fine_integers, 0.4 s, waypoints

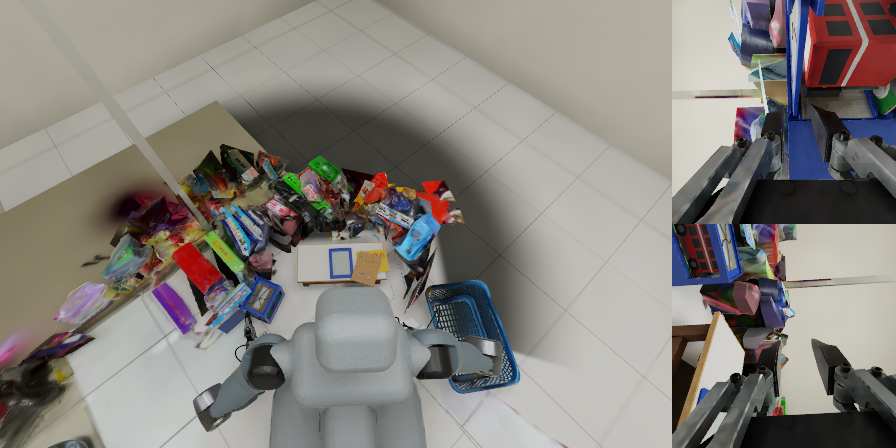R 290 51 283, 59 81 0, 0 0 100, 30. L 261 441 133, 97 22 0, 0 1 -100, 24. Camera -85 35 1647, 47 -1 -88, -3 -100 -1
28987,5074,28346,5983,18616,18614,2984,26092,44059,13262,-13042,10452,-10351,2357

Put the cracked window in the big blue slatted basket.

28973,5070,28338,5976,18614,18629,3008,27700,43044,13268,-13101,10368,-10314,2272
